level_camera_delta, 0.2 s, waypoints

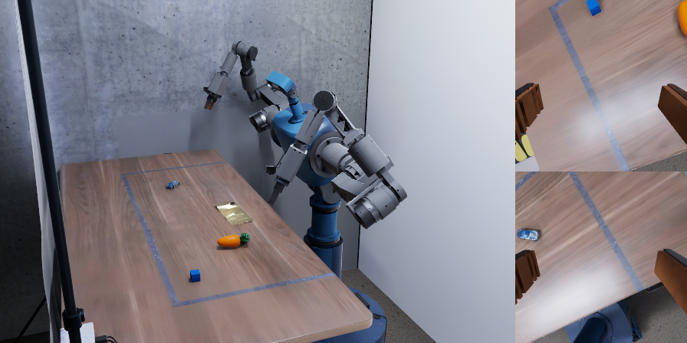R -217 511 2240, -44 88 -17, 14 25 96, 68. L 44 547 1295, -45 88 -16, 12 24 96, 68. Base. Camera 778, 0 34 94, 100 0 0

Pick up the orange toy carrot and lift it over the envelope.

L500500500 B509496500
